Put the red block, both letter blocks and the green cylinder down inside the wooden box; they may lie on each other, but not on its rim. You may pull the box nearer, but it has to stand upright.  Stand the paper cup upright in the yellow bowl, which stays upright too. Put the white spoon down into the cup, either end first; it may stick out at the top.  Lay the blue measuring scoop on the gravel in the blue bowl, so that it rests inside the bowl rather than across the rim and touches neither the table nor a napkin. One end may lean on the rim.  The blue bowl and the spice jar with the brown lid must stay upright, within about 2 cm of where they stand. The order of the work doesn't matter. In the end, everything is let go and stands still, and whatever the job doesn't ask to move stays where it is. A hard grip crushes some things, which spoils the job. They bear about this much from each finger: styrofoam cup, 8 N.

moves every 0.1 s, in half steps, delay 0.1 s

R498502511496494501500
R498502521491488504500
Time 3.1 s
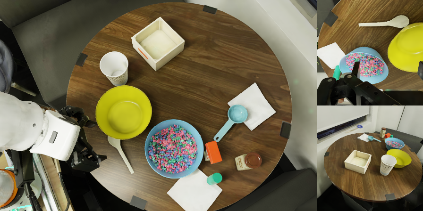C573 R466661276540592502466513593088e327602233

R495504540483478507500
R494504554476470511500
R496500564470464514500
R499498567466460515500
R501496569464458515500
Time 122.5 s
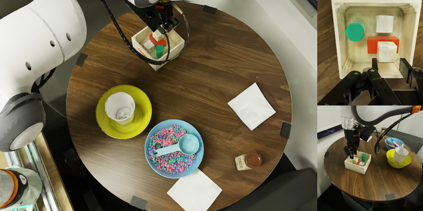C573 R504685377498600500436499577041e424610288

R484374489499500496540
R484400491500500498538
R489446496500500500529
R492478500498500500521
R494498503498498500513
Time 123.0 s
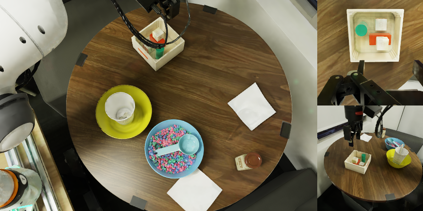C573 R503664375500600500436500577084e421607287

R495504505
R495504507
R497502507
R497502507
R499502504
R499502504
R499502504
R499502504
R499502504
R499502504
hold
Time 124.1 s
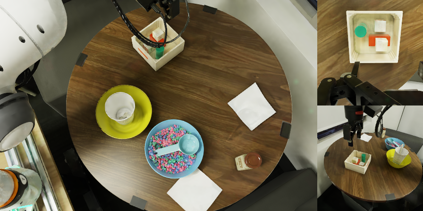C573 R502664375500600500436500577089e421607287

hold
hold
hold
hold
hold
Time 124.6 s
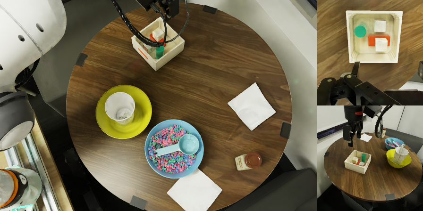C573 R502664375500600499436501577089e421607288

hold
hold
hold
hold
hold
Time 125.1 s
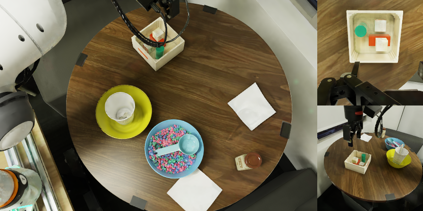C573 R502664375500600499436501576089e421607288

hold
hold
hold
hold
hold
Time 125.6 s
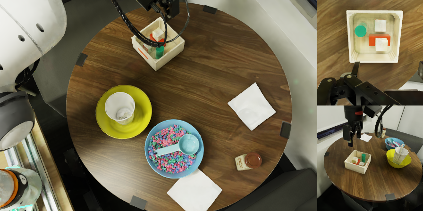C573 R502664375500600499436501576089e421607288

done
